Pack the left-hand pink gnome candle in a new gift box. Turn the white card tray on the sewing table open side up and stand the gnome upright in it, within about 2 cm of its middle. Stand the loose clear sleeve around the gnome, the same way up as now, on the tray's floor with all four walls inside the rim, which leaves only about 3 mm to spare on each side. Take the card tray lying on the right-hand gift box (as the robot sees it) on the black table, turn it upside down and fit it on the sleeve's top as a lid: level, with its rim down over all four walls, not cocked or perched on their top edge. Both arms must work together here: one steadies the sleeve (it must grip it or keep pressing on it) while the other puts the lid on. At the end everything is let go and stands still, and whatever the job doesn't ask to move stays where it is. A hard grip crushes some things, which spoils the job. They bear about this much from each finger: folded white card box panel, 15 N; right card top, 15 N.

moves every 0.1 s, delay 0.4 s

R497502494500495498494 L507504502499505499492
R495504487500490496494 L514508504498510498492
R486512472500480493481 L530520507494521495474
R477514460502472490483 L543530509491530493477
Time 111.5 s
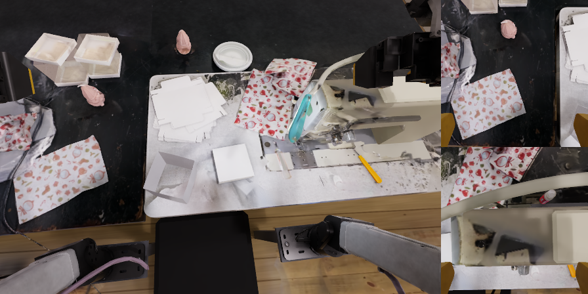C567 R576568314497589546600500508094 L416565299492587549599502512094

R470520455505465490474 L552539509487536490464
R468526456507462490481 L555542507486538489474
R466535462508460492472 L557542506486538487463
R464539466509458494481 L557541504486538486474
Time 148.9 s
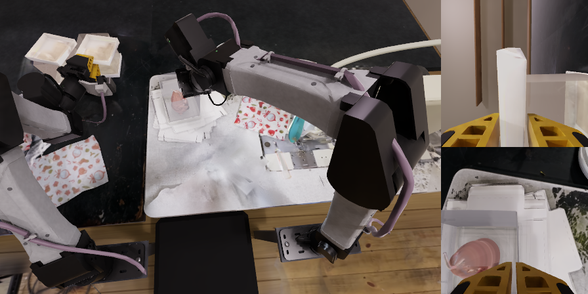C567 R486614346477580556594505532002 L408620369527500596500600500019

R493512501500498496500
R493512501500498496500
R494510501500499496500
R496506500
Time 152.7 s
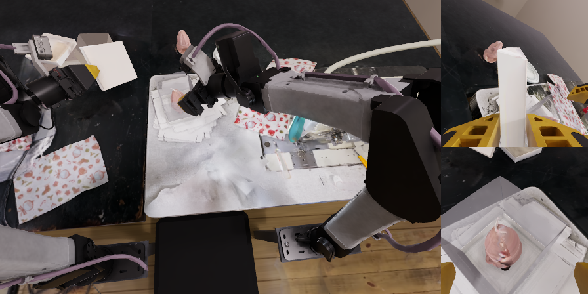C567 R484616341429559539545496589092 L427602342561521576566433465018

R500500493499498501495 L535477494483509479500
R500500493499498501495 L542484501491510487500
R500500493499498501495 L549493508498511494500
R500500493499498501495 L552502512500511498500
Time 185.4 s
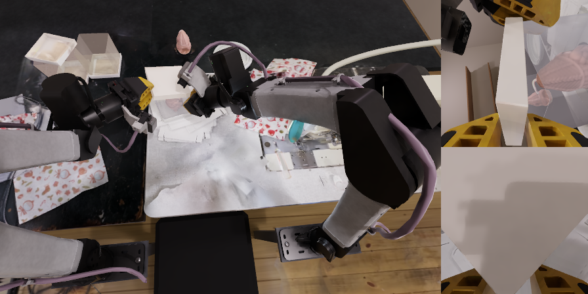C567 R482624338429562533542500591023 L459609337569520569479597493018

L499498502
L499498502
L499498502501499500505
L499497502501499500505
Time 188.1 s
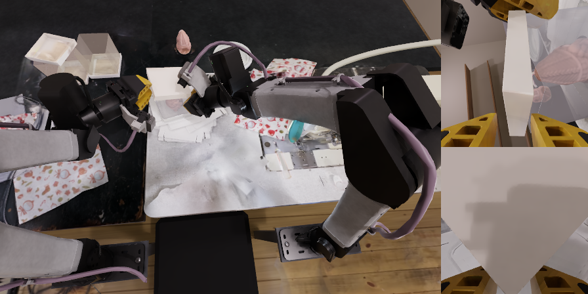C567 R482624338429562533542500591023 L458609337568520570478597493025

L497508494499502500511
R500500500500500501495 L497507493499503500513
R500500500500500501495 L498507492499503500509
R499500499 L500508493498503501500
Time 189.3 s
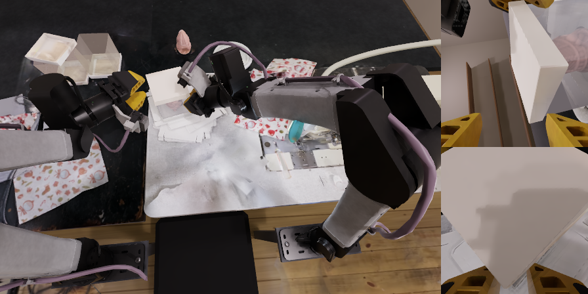C567 R482624338429562533542500591018 L454609337568519571479598494050

L501506497
L500505498
L500504499
L500502499
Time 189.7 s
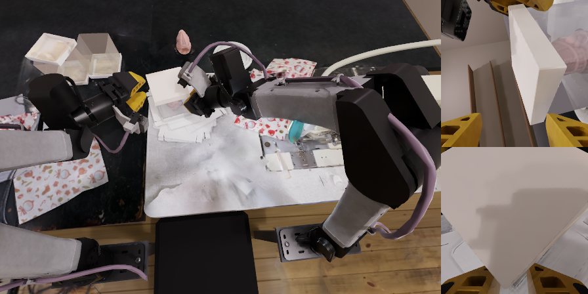C567 R482624338429562533542500591018 L454609336569519570478597495050

L500501500
hold
hold
hold
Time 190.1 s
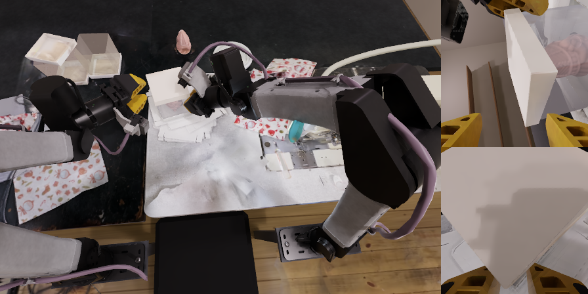C567 R482624338429562533542500591018 L455610336569520569478597494050

L501504501497499501500
L501509502494498503500
L502511505493497506506
L503509510494496509506
L504502513498497509505
L503497516502498508500
L502495514504498506500
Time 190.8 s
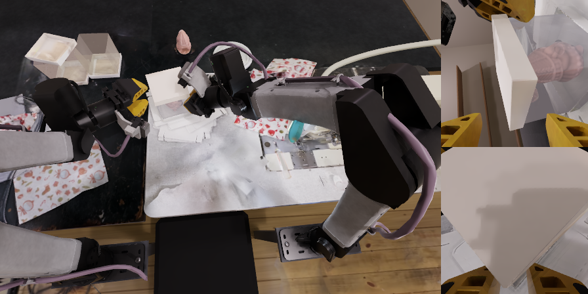C567 R482624338429562533542500591018 L454615334569527568478596484051

L502497512504499504500
L503499511504499503500
L503501510503499503500
L503501509502499502500
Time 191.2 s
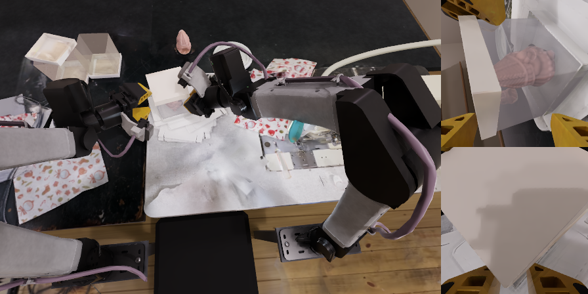C567 R482624338429562533542500591018 L455621334565537566473593474057

L503500508
L503500507
L503500507
L503500507
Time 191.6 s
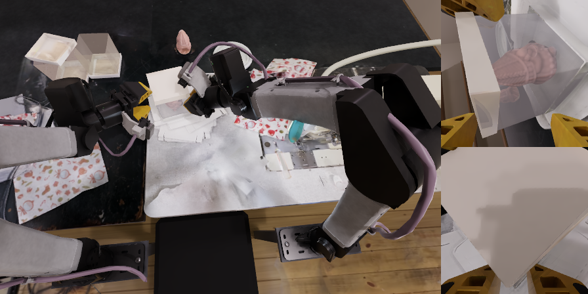C567 R481624338429562533542500591018 L455621335565537567472593476057

L503500507
L503500506
L502501504
L502501501
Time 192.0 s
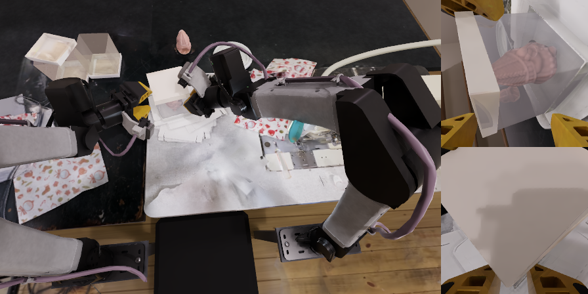C567 R482624338429562533542500591018 L455621336565536567472593477057

hold
hold
hold
L500501499
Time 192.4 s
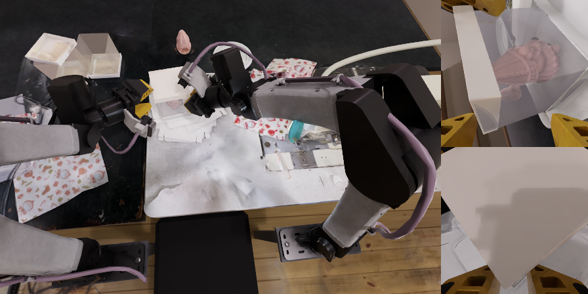C567 R482625338429562533542500591018 L455620337563537568471593477058

L499501499
L498501499
L497501498
L497498498
L497496498
L497492498
L497488499
L497485499
L496483499
L496484499503501500500
L497484499504501500500
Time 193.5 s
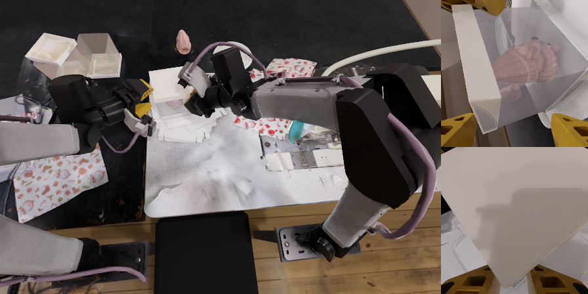C567 R482625338429562533542500591018 L456620337563537568471593477058

L497484500504501500500
L497484500504501500500
L497484500505501500500
L497484500505501500500
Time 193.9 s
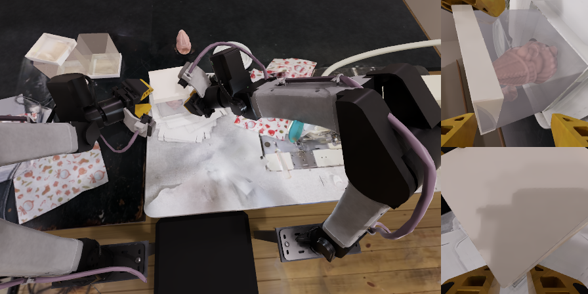C567 R482625338429562533542500591018 L455621337563539567471592474058

L497485500504501500500
L499487500504501500500
L499491500503501499500
L498495501
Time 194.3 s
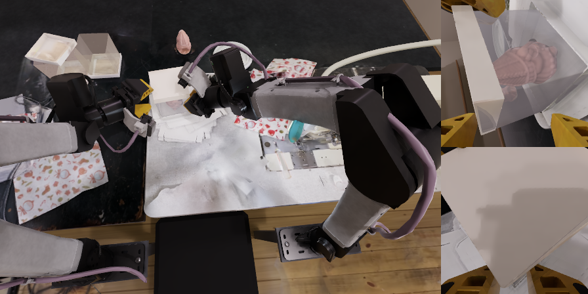C567 R482624338429562533542500591018 L455620337563539567470592474058

L498497501
L499497501
L500498501
hold
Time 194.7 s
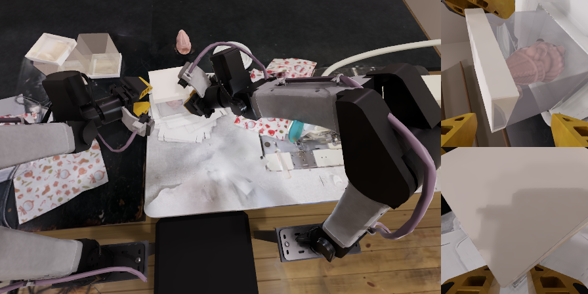C567 R482624338428562533542500591018 L456618337564538567470592476058

hold
hold
hold
R502500500
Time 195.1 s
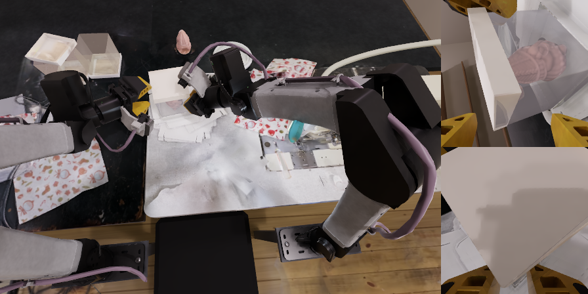C567 R482624338428562533542500591018 L455617337564537567470593477058

R503500500
R503500499
R503500498
R503500498
R502500498
R502500497
R502500498
R502500498
R502499498500500499516 L497498498
R502497499501500500516 L494496495498499499500
R505495498501500500515 L488492487496497496500
R508493496501500500508 L483492480493497493500
R515486494502500500512 L481494473490497491500
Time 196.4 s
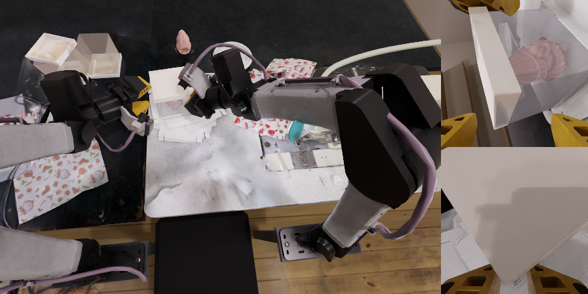C567 R482625337429562532542501591022 L455617337564537567470593477058

R523482492502500501509 L481501468488497489500
R531478490 L488504473490499491500
R535476487 L494505478492500492500
R527480489 L501508485494501495500
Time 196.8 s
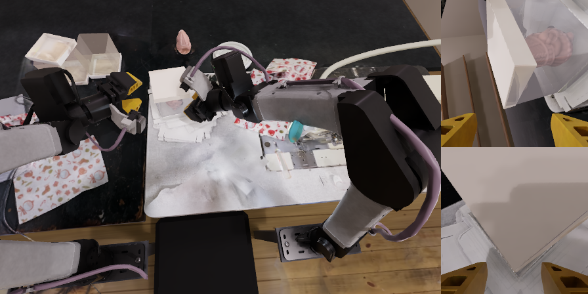C567 R483626336429563532542501591043 L450612334562536570475593475058

R518484492 L503510488494501496500
R508492495 L504511490494501497500
R505498496 L504512491495501497500
R502499498 L503511492496501498500
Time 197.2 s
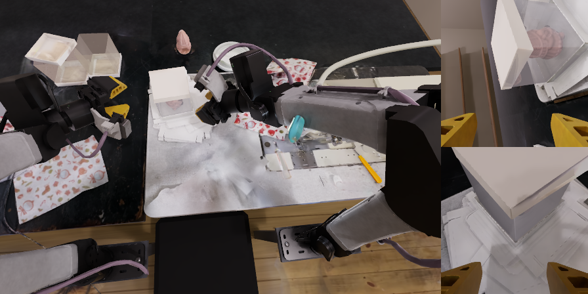C567 R494620332430563534543500590049 L444609329562536570482593468058

R502499499 L503511492496501498500
R502498499 L502508494497501499500
R502498499 L501506496
R502498500 L501504498
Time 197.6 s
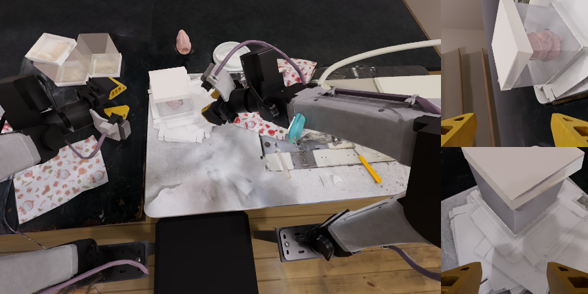C567 R496617331429562534542499591049 L444609328563536569484593467058

R501498500 L501503499
L500502499
hold
hold
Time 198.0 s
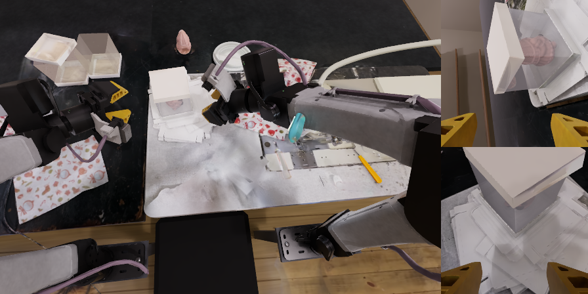C567 R497617330429562533542500591049 L445611326564537568485592465058

hold
hold
R500490500499500497500
R500481500498501495500
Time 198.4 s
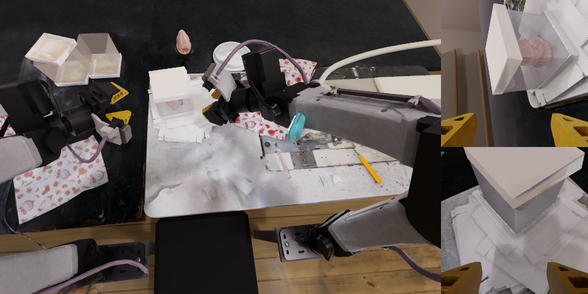C567 R497617330428562533542500591049 L445611326564537568485592464058

R497456506500501493500
R493432513503501493500
R493423515505500492500
R491426513505499492500
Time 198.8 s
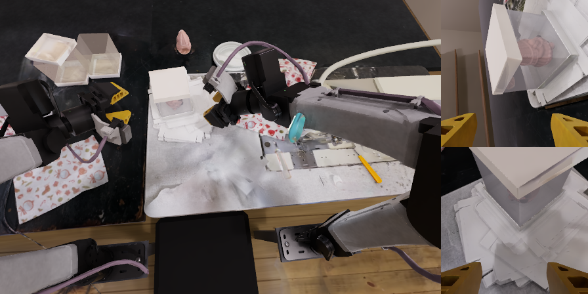C567 R498618328431566529541504591049 L445611326564537568485592464058

R491445511505499494500
R491463511505500495500
R493487509503500496500
R492501508501500496500
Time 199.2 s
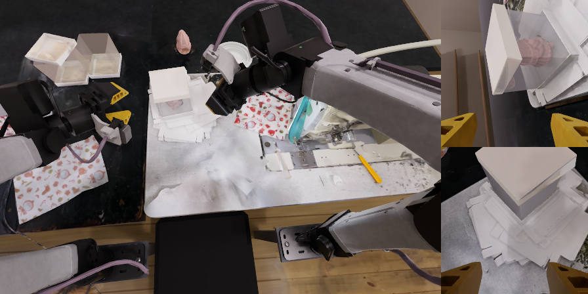C567 R500602328439576524543506590049 L445611326564537568484592464058

R492506508501500497500
R492506507
R492504506
R492504506
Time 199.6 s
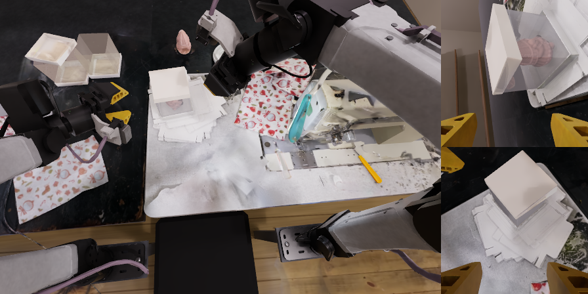C567 R500588329441576527543501590049 L445611326564537568484592464058

R493503506
R496501505
R498498503
R499498501
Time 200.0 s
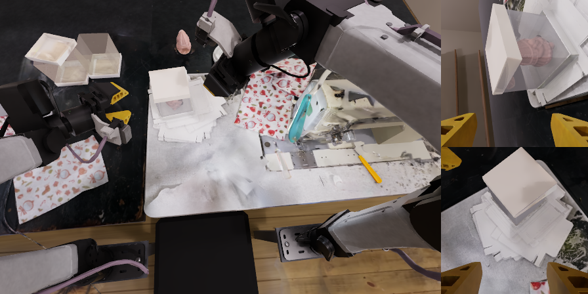C567 R499589329443577526543501590049 L445611326564537568484592464058

hold
hold
hold
hold
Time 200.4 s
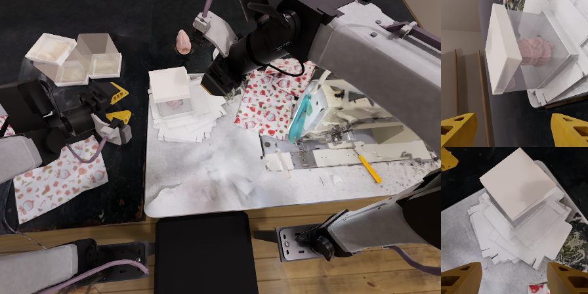C567 R498590331443578527543500590049 L445611326564537568484592464058

hold
hold
hold
hold
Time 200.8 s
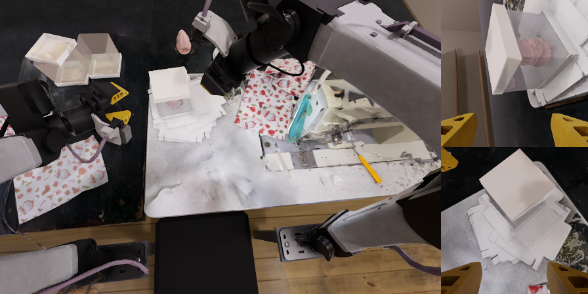C567 R498589331443578527543499590049 L445612326564537568484592464058

hold
hold
hold
hold
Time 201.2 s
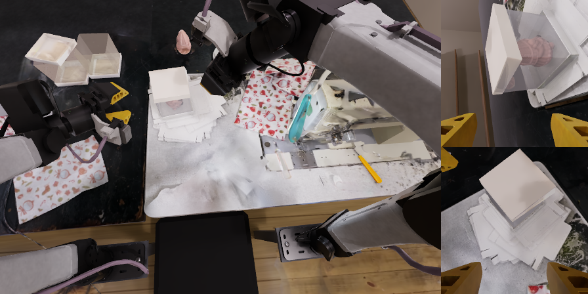C567 R498589331443578527543499590049 L445612326564537568484592464058

hold
hold
hold
hold
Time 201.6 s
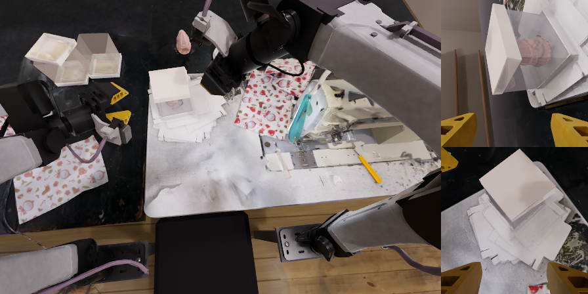C567 R498589331443578527543499590049 L445612326564537568484592464058

done
